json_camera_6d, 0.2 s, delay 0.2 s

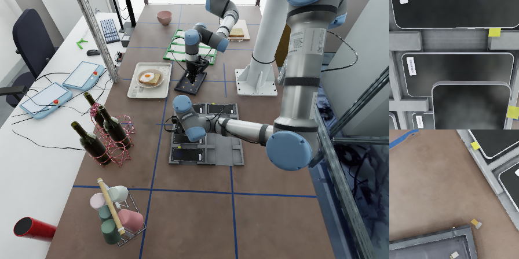R -13 -314 1316, 1 57 82, -54 69 -48, 18. L -45 -30 1136, 2 25 97, -100 -4 3, 76. Camera 995, -1 -58 -82
{"right": {"position": [-0.013, -0.314, 1.316], "rotation": [0.842, 0.438, -0.316, -0.540, 0.691, -0.480], "gripper": 0.018}, "left": {"position": [-0.045, -0.030, 1.136], "rotation": [-0.042, 0.967, -0.253, -0.999, -0.036, 0.029], "gripper": 0.076}}

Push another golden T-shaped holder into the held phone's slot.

{"right": {"position": [-0.013, -0.254, 1.318], "rotation": [0.977, -0.174, 0.124, 0.214, 0.797, -0.565], "gripper": 0.018}, "left": {"position": [-0.045, -0.030, 1.136], "rotation": [-0.042, 0.967, -0.253, -0.999, -0.036, 0.029], "gripper": 0.036}}
